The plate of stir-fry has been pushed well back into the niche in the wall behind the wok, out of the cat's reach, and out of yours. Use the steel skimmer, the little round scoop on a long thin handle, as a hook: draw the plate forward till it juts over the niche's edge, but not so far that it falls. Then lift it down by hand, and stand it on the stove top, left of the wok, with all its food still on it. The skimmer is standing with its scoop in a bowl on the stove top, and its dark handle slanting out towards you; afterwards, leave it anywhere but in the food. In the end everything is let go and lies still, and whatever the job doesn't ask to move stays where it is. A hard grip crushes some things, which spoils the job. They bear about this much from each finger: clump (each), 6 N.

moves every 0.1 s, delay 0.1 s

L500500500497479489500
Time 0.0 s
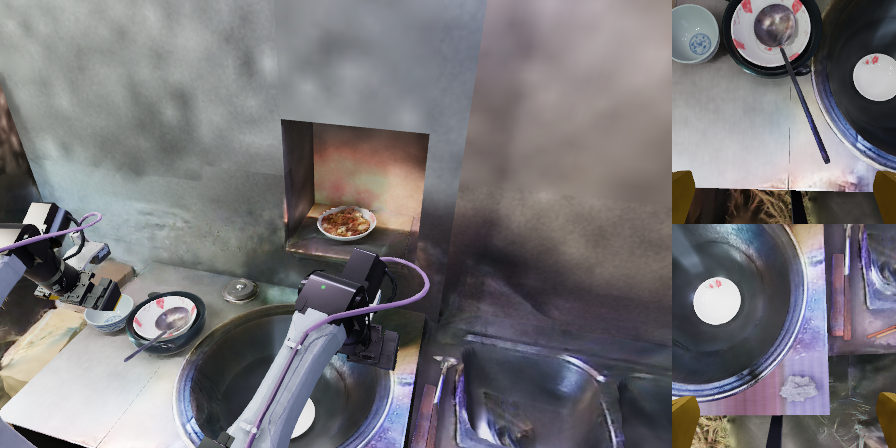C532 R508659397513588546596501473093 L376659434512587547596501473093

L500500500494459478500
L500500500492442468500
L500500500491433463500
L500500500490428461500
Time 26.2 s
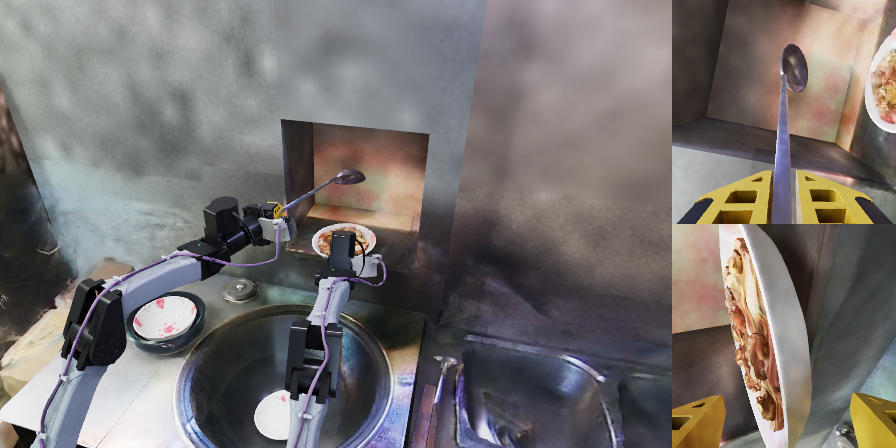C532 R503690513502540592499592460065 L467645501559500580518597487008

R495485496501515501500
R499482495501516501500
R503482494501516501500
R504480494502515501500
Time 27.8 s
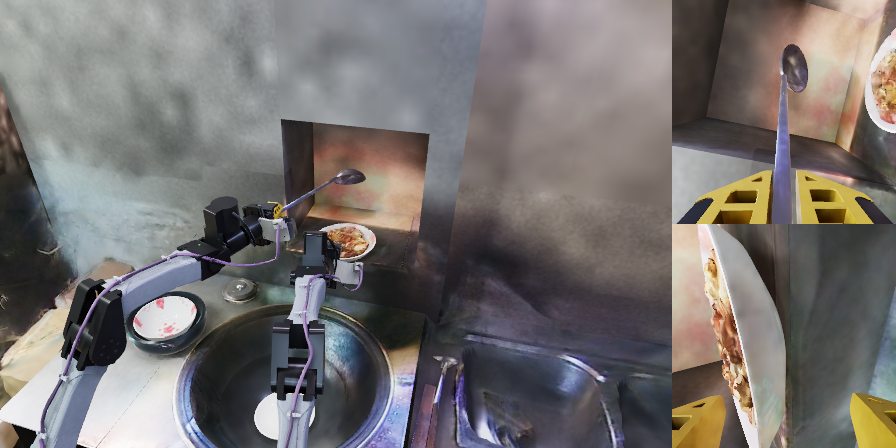C532 R499691512526544586487590458065 L467645501559500580518597487008

R501490499
R500489499
R500490499
R500490499
R500491499
R500494499
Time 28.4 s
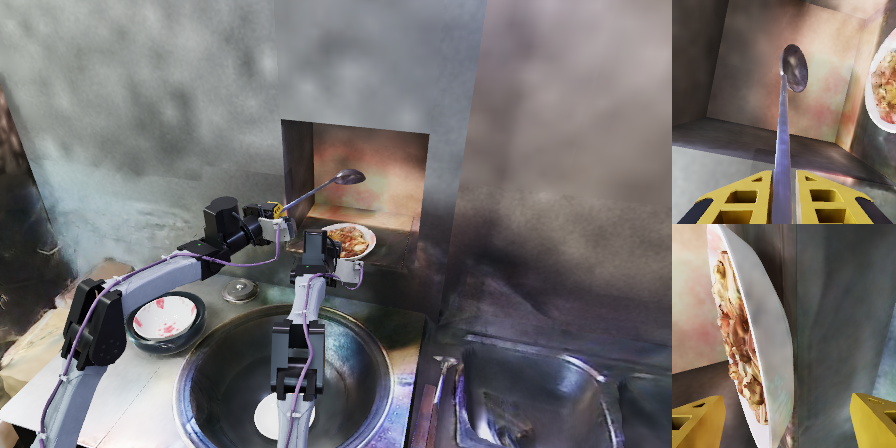C532 R499689512527543586487590459065 L467645501559500580518597487008

hold
R500502500
R500505501
R500505501
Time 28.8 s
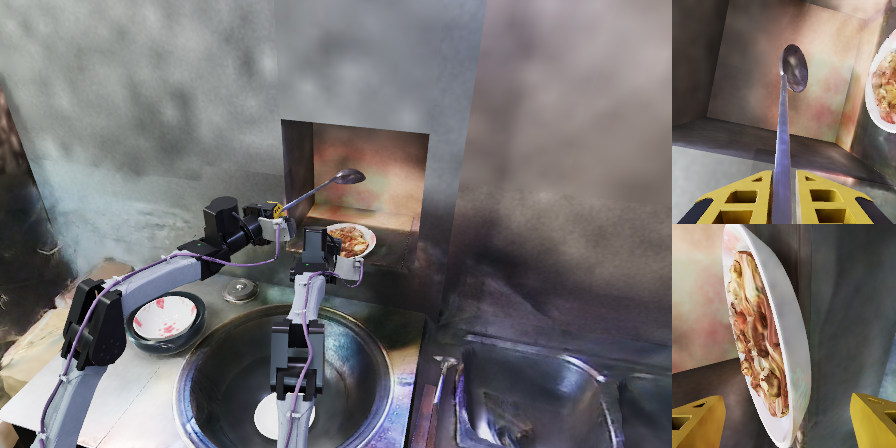C532 R499687512527542587487591460065 L467645501559500580518597487008

R500505501
R500505501
R500505501
R500505501
R500505501
R500505501499499500481 L493497487497501495493
R500504501499499500481 L486493474494501490493
R500504501500499500490 L482492465492501487493
R499504501499499500481 L482491463492500484493
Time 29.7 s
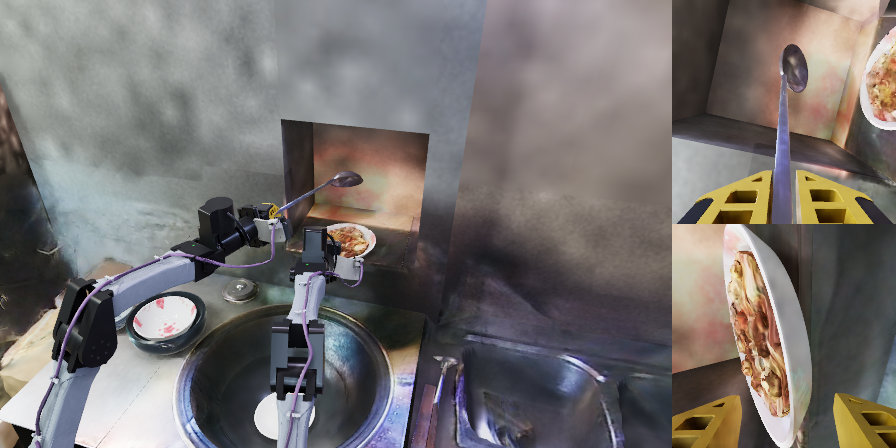C532 R499687512527541587487591461046 L464643496559501580521596483008

R499505501499499500481 L483495464491500482493
R499505501499499500490 L485504463489500483493
R499506500 L493511475490500487493
R499506500499499500491 L493515475490500488493
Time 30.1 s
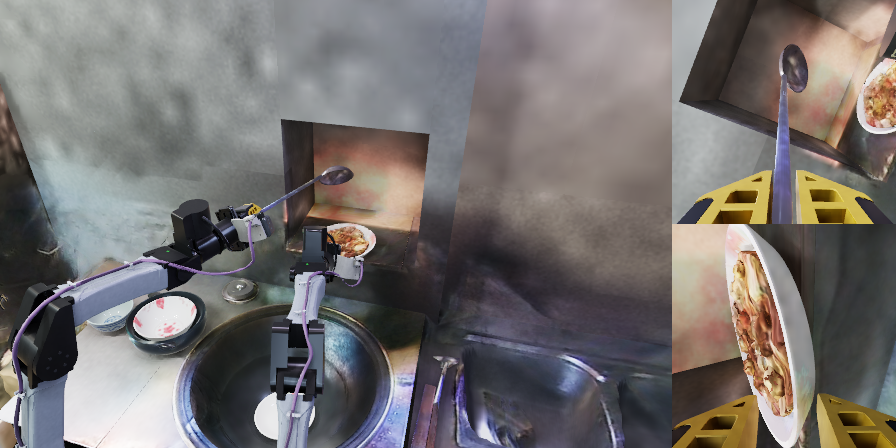C532 R499686512527541587487591461028 L456637483559498580535591477008

R498505500499499500491 L491517473489499487493
R498505501499499500495 L486521466486499487493
R499504501 L490515474489499488493
R499504501500500500494 L488512474490498488493
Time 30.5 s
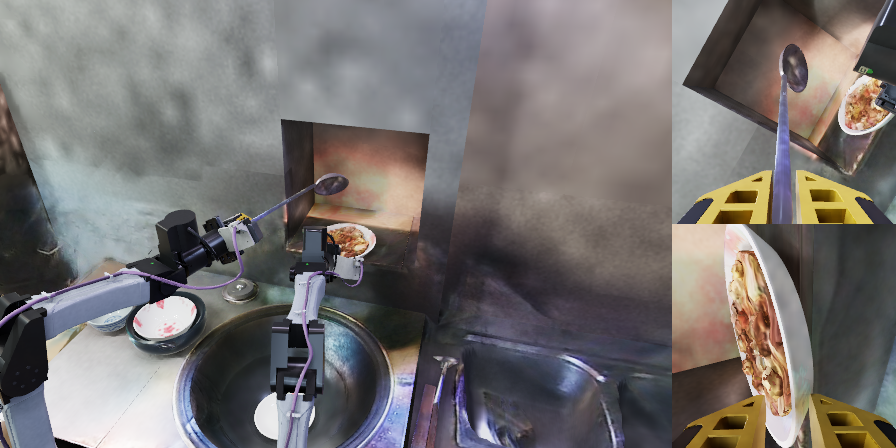C532 R499687512527541587487591461019 L452637473559499580544584469008

R499504501500500500494 L485516473488496488493
R499503501 L482524469486496488493
R501502501 L487523477487496491493
R501502501 L483524480487495491493
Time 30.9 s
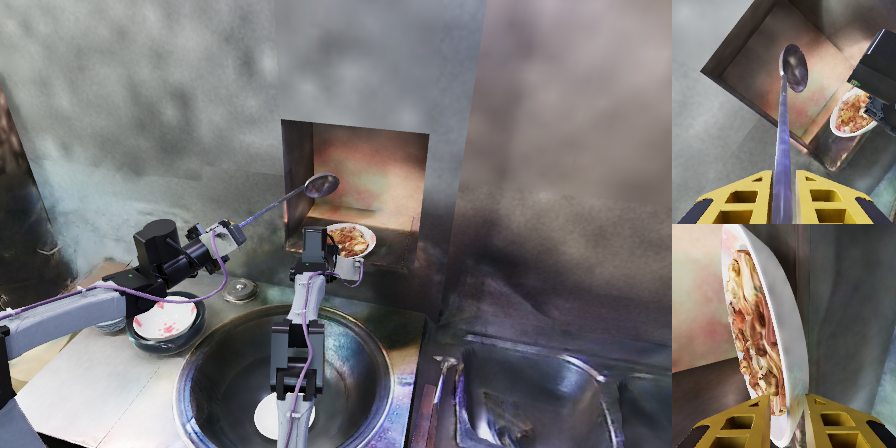C532 R499687511526542587487591460014 L446634462558496582555576465008

L478529481485493492493
L473537478482491493493
L480536484484493496493
R501500500500500500494 L478535486484491496493
